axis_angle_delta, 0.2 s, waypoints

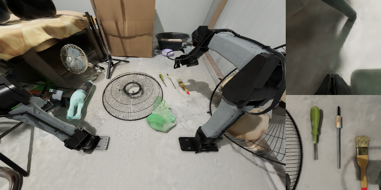R 456 -269 224, 50 11 -86, 22 -98 0, 98. L 314 636 17, 82 11 -56, -3 -97 -23, 5. Camera -69 -3 548, 62 2 -78, 1 -100 -1

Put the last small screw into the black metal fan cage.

right position: 0.0 0.0 0.0; gripper: 9.8
left position: -0.9 -0.6 0.2; rotation: -0.99 0.07 0.10 6.1; gripper: 0.2
